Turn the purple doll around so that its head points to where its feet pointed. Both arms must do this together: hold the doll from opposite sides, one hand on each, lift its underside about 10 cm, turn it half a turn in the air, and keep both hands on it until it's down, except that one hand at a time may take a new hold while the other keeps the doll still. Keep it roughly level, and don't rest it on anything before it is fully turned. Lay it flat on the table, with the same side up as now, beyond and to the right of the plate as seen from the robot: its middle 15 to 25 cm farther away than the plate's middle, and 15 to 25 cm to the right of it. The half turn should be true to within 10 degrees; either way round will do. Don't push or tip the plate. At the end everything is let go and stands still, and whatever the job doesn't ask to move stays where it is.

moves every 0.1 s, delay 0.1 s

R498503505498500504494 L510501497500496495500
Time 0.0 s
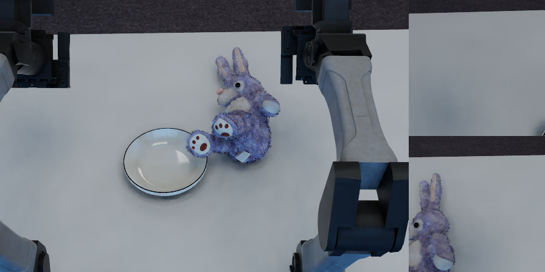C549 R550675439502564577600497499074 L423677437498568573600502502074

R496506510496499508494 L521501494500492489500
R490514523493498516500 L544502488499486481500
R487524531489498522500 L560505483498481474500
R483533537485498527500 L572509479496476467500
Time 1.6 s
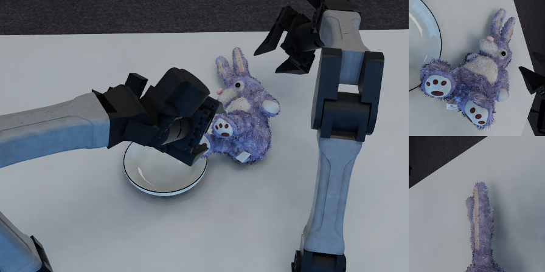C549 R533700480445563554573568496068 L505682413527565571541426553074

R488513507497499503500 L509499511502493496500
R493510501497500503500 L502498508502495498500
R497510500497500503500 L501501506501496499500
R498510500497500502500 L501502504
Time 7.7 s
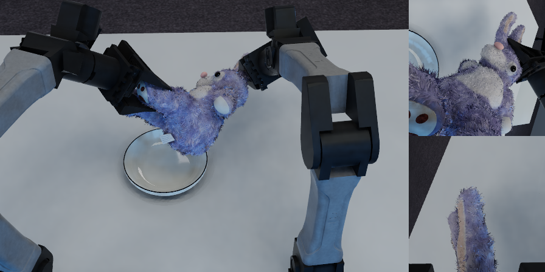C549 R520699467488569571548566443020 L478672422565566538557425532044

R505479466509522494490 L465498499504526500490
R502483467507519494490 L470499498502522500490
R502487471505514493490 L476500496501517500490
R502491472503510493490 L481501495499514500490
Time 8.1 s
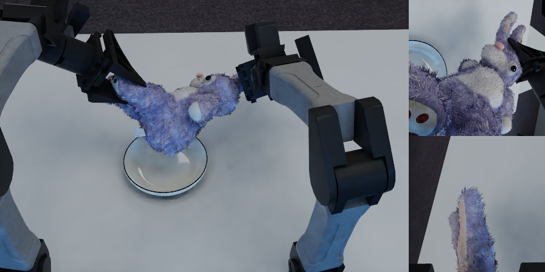C549 R520695458509565575533569436020 L468670424574564523562423513044

R503494478502505494490 L488502493498509500490
R504495484501501494490 L494502493497505500490
R504495488501499494523 L497501492497502500490
R504494491501498494523 L498500493
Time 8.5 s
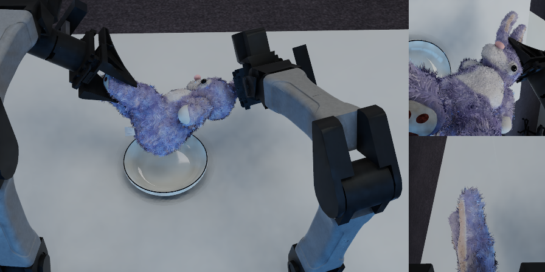C549 R519695454515565575528570434020 L464671424576563517563423507044

R504493491502498494522 L498500494
R507494493502499495500 L499499495
R508494493502500496500 L499498495
R508494494502500496500 L499498495
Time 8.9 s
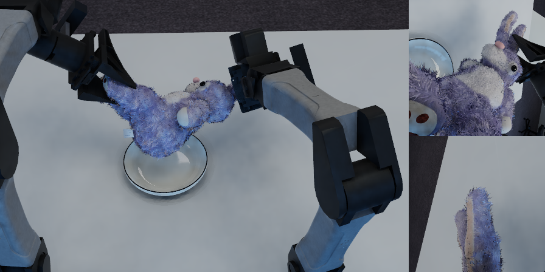C549 R518694453515564575532569435043 L464671424575564516564423508044

R507494494502501497500 L499497495
R507493494502501497500 L499497495
R507493494502501497500 L499497495
R507493494502501497500 L499497495
R507493494502501497500 L500497495
R507493494502501497500 L500497496
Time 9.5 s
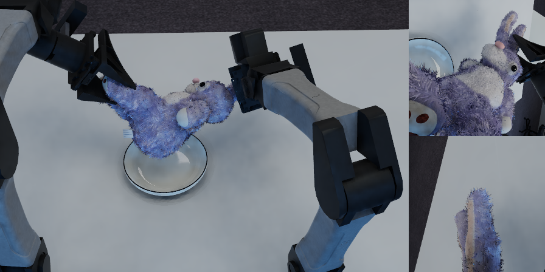C549 R519695453515565575532568435043 L464671424575564516564424508044

R506494496502501498500 L501497496
R504496498 L501497497
R503498499 L501497497
R502498499 L501497497
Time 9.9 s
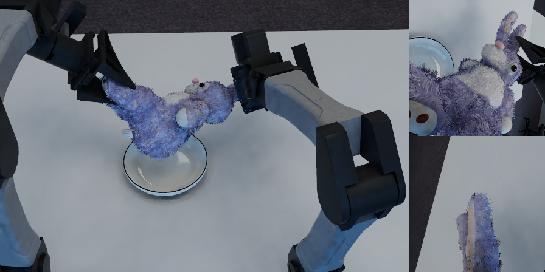C549 R520693452516564575533569435043 L464671423575564516564424508044

R503498499 L501497497
R503498499 L501497497
R502498499 L501497497
R503498499 L501498497
R502498499 L501498498
R502498500 L501498498
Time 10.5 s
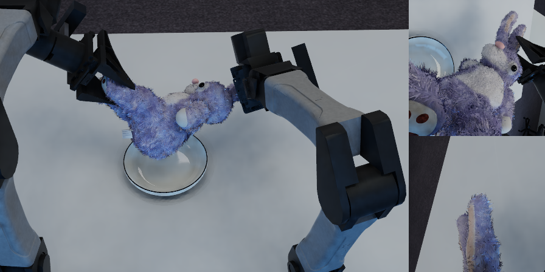C549 R520693452516564575533569435043 L463671423575564515564424508044

R502498500 L501498498
R502498500 L501498498
R502498500 L501498498
R502498500 L501498498
R502498500 L502498499
R502498500 L502498499
R501498501 L501499499
L501499500
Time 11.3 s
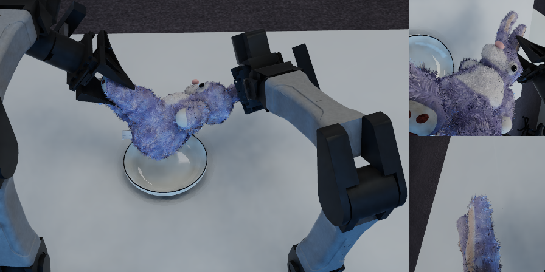C549 R520693451517563575533568435043 L463671423575564515564423509044

hold
hold
R499491492501500500531
R498483483501500500531
R503475475498487492520
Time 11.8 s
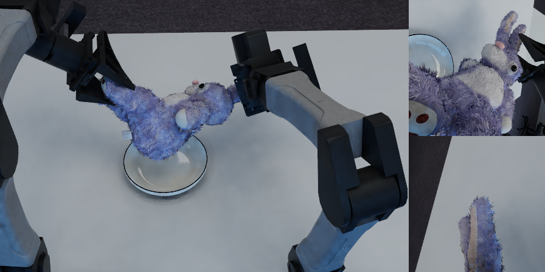C549 R520692451517562576533569436065 L463671422575564514564423509044

R508473471494475484500 L501499502
R510479477492462474500 L501499502
R510483485491453468500 L501499502
R506490489493446465500 L501499502
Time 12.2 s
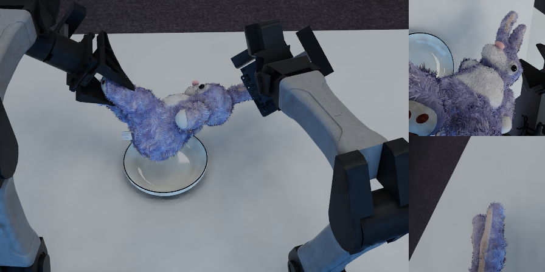C549 R523682445510560579556563445075 L463671422575564514564423509044

R502496490494442463500 L501499502
R500501492496441462500 L501499502
R499504494498440462500
R498505496501440463500
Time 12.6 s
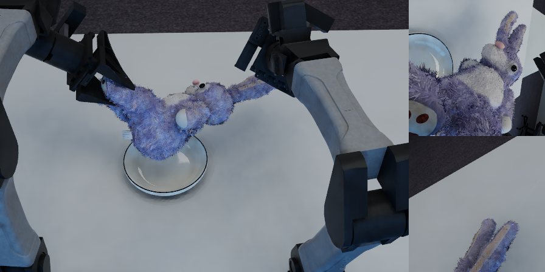C549 R527678444492561579592535482075 L463671422576564514563423509044

R499505497504440464500
R498505499508440465500
R498505500511440466500
R497506502515441468500
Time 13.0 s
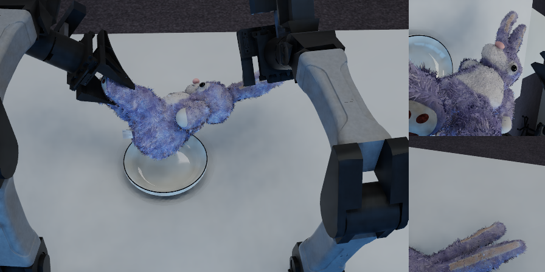C549 R528678443472563573593500536075 L463671423576564515563423508044

R496506503517441470500
R495508504520441471500
R494513503522441472500
R493519503523442474500
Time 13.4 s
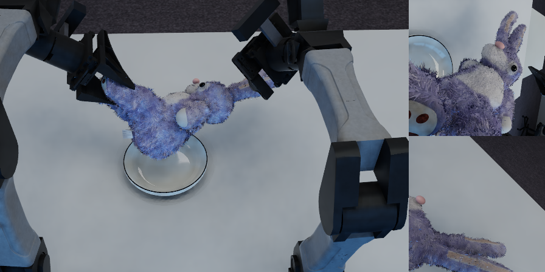C549 R529677445454560565557464574075 L463671423576564515563423508044

R492524502524443476500
R490525502524447480500
R487525502524451484500
R482525504518462490500
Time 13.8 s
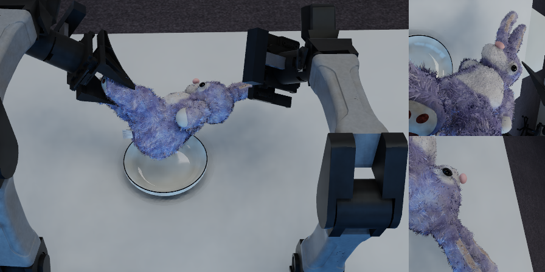C549 R529682447439559552504437577075 L463671423576564515563423508044

R479526506513471494500
R482519505507482498500
R488510505504489500500
R491503504503493502500
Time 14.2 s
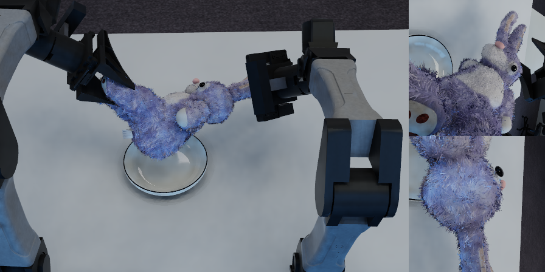C549 R526688448432559543480429567075 L463671423576564515563423508044

R492502503501495502500
R493503502500496503500
R493504501499497503500
R494504501499497503500
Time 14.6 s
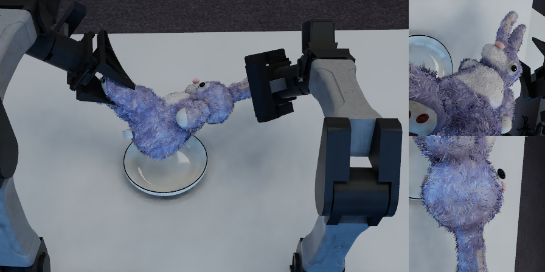C549 R525688448431558543478427564075 L463671423576564515563423508044

R494505501498497503500
R494505500498497503500
R494505500498498503500
R494506500498498503500
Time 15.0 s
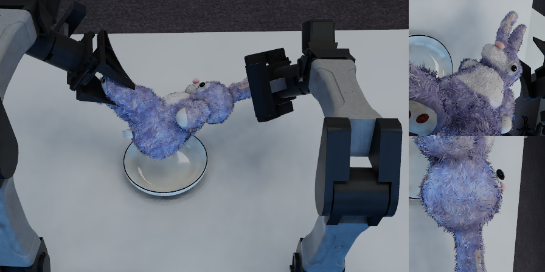C549 R525687449431558543477426564075 L463671423576564515563423508044

R494506500497498503500
R494506500497498503500
R494505500497498503500
R494505500497498503500
R494505500497498503500
R494505500497498503500
R494505500497498503500
R495505500497498502500
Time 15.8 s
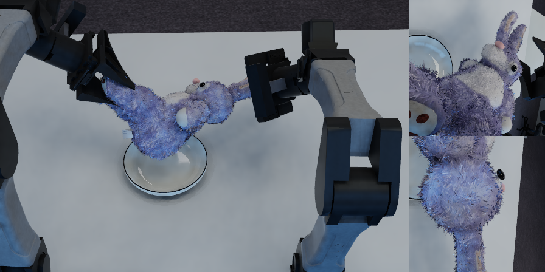C549 R525688449431558543478426564075 L463671423576564515563423508044

R496503500
hold
R499498499
R499498500
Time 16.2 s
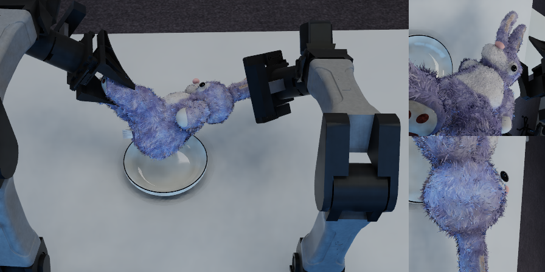C549 R524689449429558541478427565075 L464671423576564515563423508044

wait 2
R496502503501500501500
R492506507501501501500
R488510510
R487516510
R488518511
R490517512500503499500
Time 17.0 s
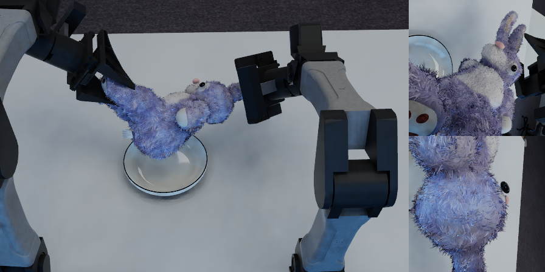C549 R519691450427556540477426563075 L463671423576564515563423508044

R491516511500503499500
R491516510500503499500
R496512507500503498500
R500508506500503498500
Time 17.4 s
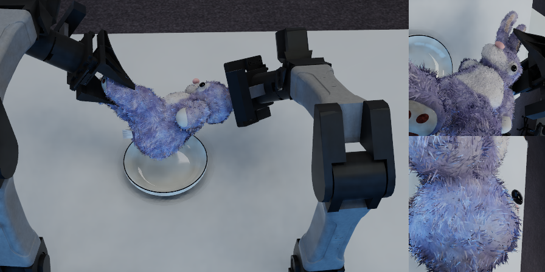C549 R514696452427556539477426564075 L463671423576564515563423508044

R504505505500504499460
R505504504500504499460
R505504503500503499460
R504504502499503499461
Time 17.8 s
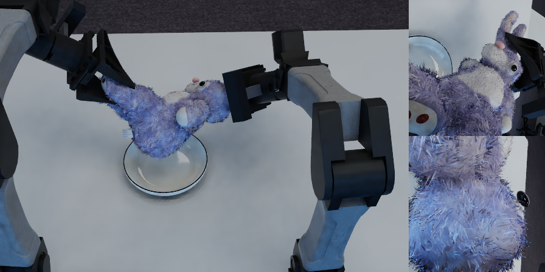C549 R513696453428557540477426563035 L463670423576563515563423508044

R504504502499502499470 L499502499
R504503502499503499473 L499502499
R504503502499502499474 L499502499
R504503502499503499474 L500502499
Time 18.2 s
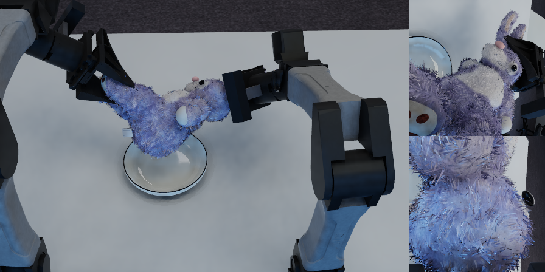C549 R513697453428557540477426563026 L463670423576563516563423509044

R504504502499503499475 L500502499
R504504502 L500502499500501501514
R504504502 L499502499500501501513
R504504502 L499502499500501501512
R504503501 L499503499
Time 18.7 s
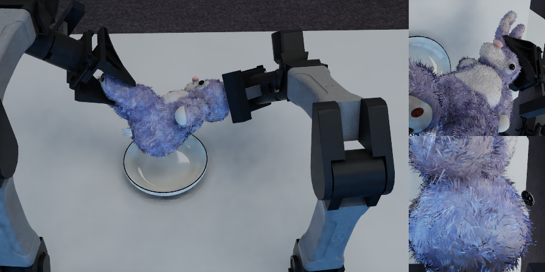C549 R514697453428557540476426563025 L464670423576563515562422508057

R503502501 L499504499
R502502501 L499504499
R502501501 L498504499
R502501501 L498504499
R502501502 L499504499
R502500502 L499504499
R502501502 L498504499
R502501502 L498504499
R502500502 L499504499
R502500501 L499504499
R502500501 L499504499
R502500501 L499504499
R502500501 L498504499
R502500502 L498504499
R502500502 L499503499
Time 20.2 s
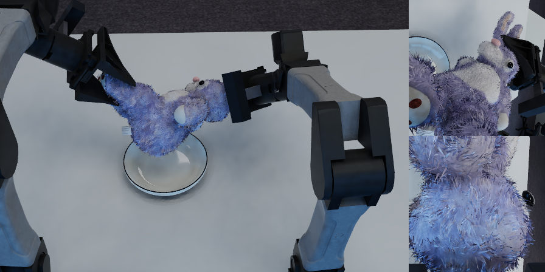C549 R514697453429558540477427565025 L464670423577562515562422507055

R502500502 L499503499
R502500501 L499503499
R502500501 L499503499
R502500501 L499503499
R502500501 L499503499
L499503500
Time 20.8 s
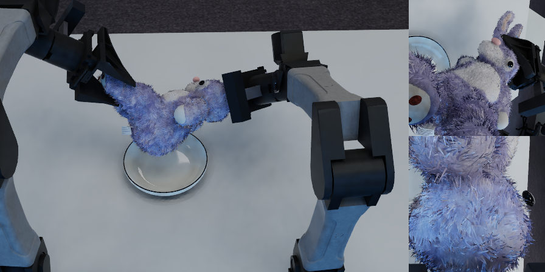C549 R514698453429558540477427565025 L464670423576563515562422508055

L499503501
L499502501
L499502501
L499502501
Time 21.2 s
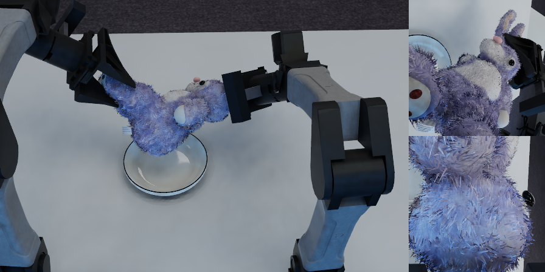C549 R514698453429558541477427565025 L463670423576563515563423508055

L499502501
L499502502
L499502502
L499502502
L499502507501495501500
L499502512501490502500
L500505520502485504500
R499499500 L500507526503481505500
R498498500 L500509527503479506506
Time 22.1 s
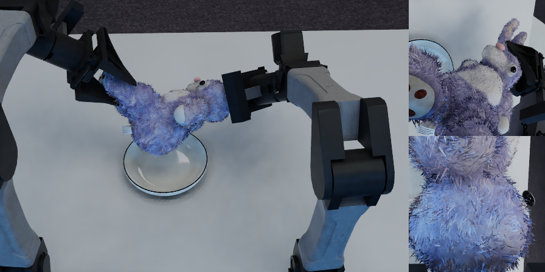C549 R515698454430558541478427565025 L464671425573565520564424512055

R498498500 L500509527503478506506
R498498500 L499507521503481505507
R499498500 L498504515503483504500
R499498500 L497503510503486503506
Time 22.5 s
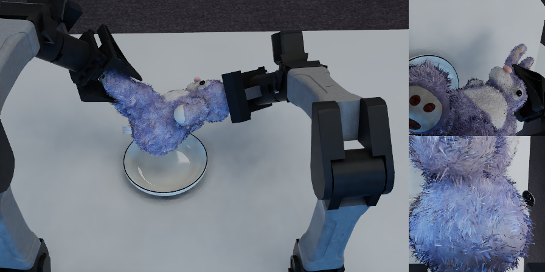C549 R515698454430558541478427565025 L465673429565569532566428521062

R498498500 L497503506502489503500
R498498500 L498503505501492502500
R498498500 L498503505501494501500
L497504504500496501500
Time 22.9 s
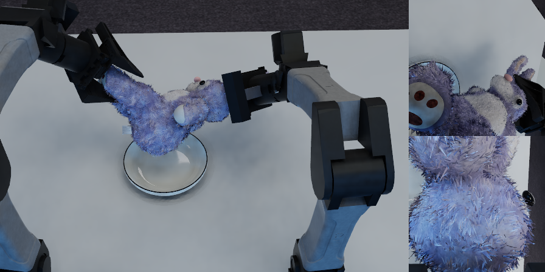C549 R515698454430558541478427565024 L465673430561570538566429525067

R499498500 L497504503500497500500
L498504503
L498503502
R498498500 L498504502
R498498500 L498504502
R499499500 L498503503
R499498500 L498504503
R499498500 L498504503
R498499500 L498503502
R498498500 L498503503
R499498500 L498504503
R499499500 L498504502
L498503502
R498499500 L498504502
R499498500 L498504503
L498504503
L498504502
R499499500 L498503502
R498498500 L498504503
R498498500 L498503503
R499498500 L498504502
L498503502
L495505508502490502500
R498498500 L493507514503482505500
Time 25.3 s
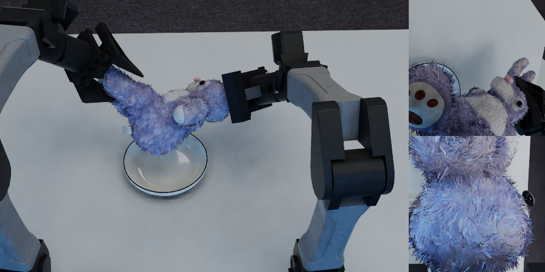C549 R515698454430558541477427565024 L464673431560570539566429526067

R498499500 L490507517504474508500
R499499500 L489505518506469510500
L486503519508466511500
L483504519509464512500
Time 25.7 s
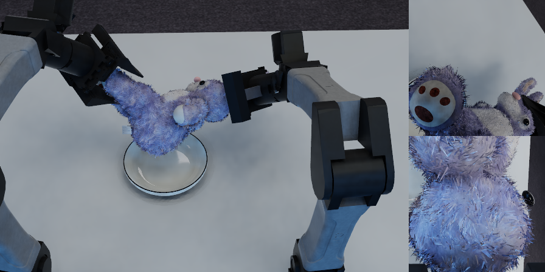C549 R515698454430558541477427565024 L464675432545573551566434536067

R498499500 L480504519510464514500
R498498500 L479505518511464515500
R499499500 L479504516512464516500
L478503514513465516500
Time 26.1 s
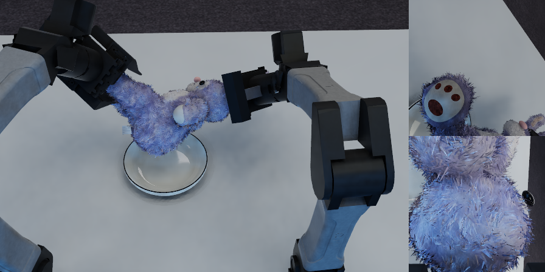C549 R515698454430558541477427565024 L463675434518573566564440548067

L479500513514467516500
R498499500 L479499512514469515500
R498499500 L482499510513474514500
L484502508512477513500
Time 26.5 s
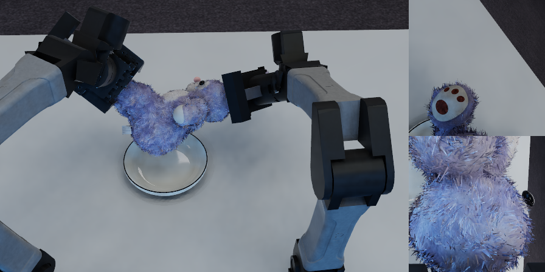C549 R514698453430558541477427565024 L461674435490564576561444556067

L488507507509483510500
L491508506506487508500
L493509505504491505500
L494508505502493503500
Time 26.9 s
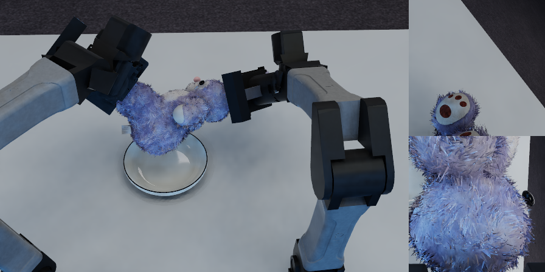C549 R514698453430558541478427565024 L460674436475556579560445558067

L495508504501495502460
L495509504501496501460
L498508504501497500460
L501507505501498499460
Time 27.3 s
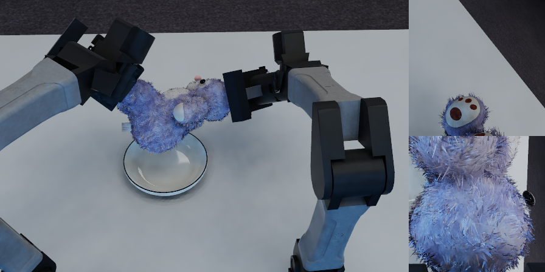C549 R515698454429558541479427565024 L458674436470555578560447560044

L501507505501498499460
L501507505501498499460
R501499496501504500490 L501506512501503499490
R504499492500509500490 L500505519501508499490
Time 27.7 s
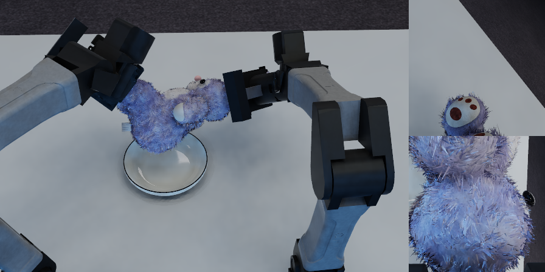C549 R515698454430558541479427565024 L458674436470555578560447560043

R507498485500519500490 L504503530501518499490
R509493479501526500490 L505499538501526499490
R510488476503532500490 L511494545503532499490
R511485478505536500490 L517492550504535498490
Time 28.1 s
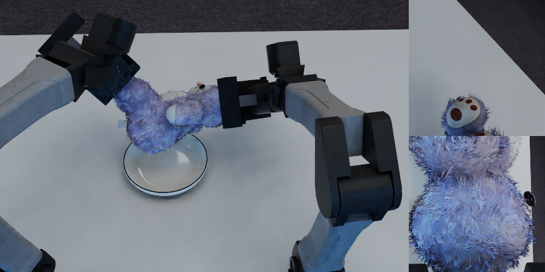C549 R516700448438560550489430571024 L457676442483558580569449552043

R512486479505538500490 L525491552505538497490
R511485480505539500490 L531488551505539497490
R509483480507540500490 L537484547506540496490
R508484479507540500490 L541483543506540496490
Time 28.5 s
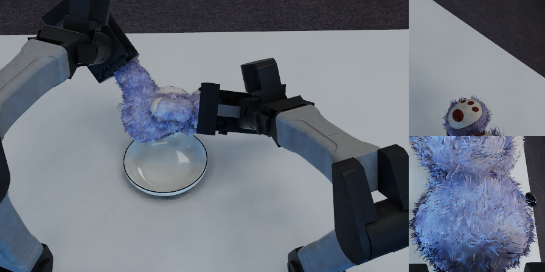C549 R518699439461563567512431571024 L460678455510561579582450527043

R506487475506540500490 L545486536504540495490
R506490473504540500490 L548490531502540495490
R503490473503538500490 L547493523500537495490
R500490475503536499490 L543493518499534495490
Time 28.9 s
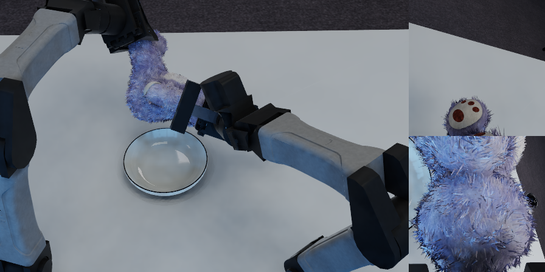C549 R518696431490560579537428559024 L471674468541558570586449491043

R499492478502531500490 L537496510498529496490
R499494480502528500490 L534498506497525497490
R501496483501522500490 L527501501496519497490
R502497485501519499490 L524502499496516497490
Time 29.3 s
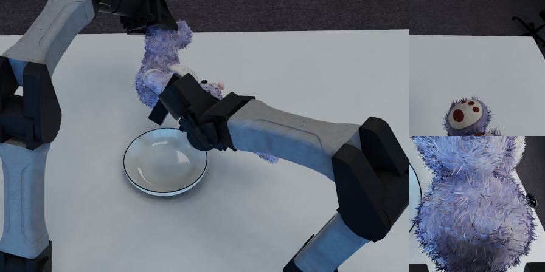C549 R515694426513559580551427546024 L481672475561557556579448466043

R505498489501513499490 L516503496496510498490
R506498493502509499490 L511502495496506498490
R507498496502506499525 L507501495497503498490
R507497498503505499525 L505500496497502497490
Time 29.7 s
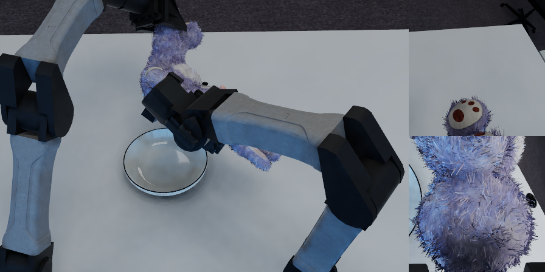C549 R514694423520560577556428542024 L485673475566557549575448460043

R507497499503505498524 L504500497497502497490
R508497499502505498500 L504499497497501497490
R509497499502505497500 L503499498497501497490
R510497500502505497500 L503499498497501497490
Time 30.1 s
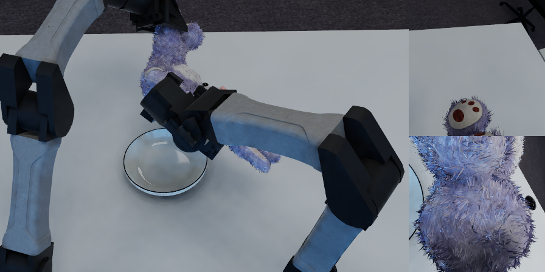C549 R513694423519560578557429541049 L485673475566558548575448459043

R510498500502505497500 L503499498497501497490
R510498499502505497500 L503499498497501497490
R510498499502505497500 L503499498497501497490
R510498500502504496500 L503500498498501497490
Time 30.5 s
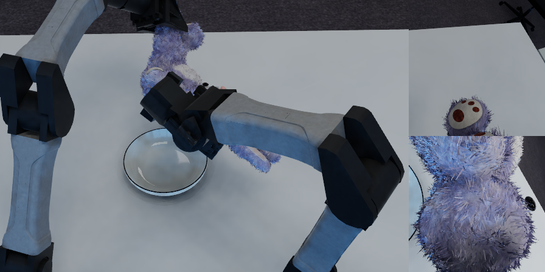C549 R513693423519560578557429541049 L485673475566558548575448459043

R510498500502504496500 L502500498498500498490
R510498500502504496500 L502500498498500498490
R510498500502504496500 L502500498498500498490
R510498500502504496500 L502500499498500498490
R510498500502504496500 L502500499498500498490
R509498499501504497500 L502500499498500498490
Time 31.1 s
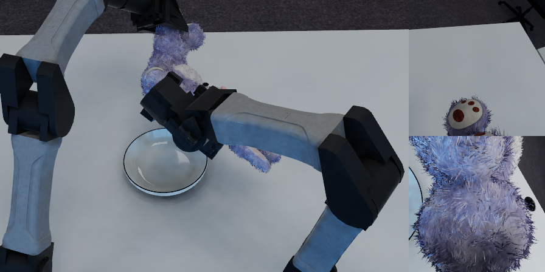C549 R514693423520559578557428540049 L485673474567557547574447459043

R508499499501503497500 L502500499498500498490
R505500499500503498500 L502500498498500498490
R504500500 L502500499
R503501500
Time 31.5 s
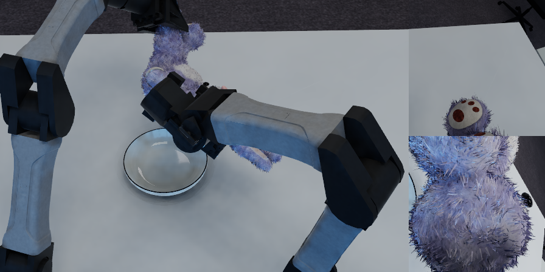C549 R515693422523558578556427538049 L486673474567557547574447459043

R502500500
hold
hold
hold
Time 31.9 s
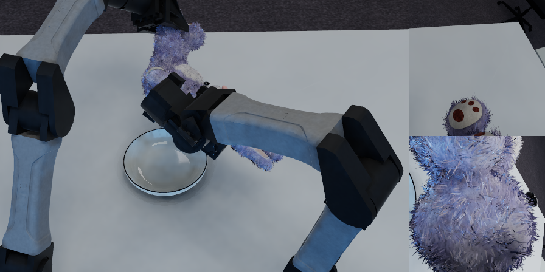C549 R515693422523558578556426538049 L486673474567557547574446460043

hold
hold
hold
hold
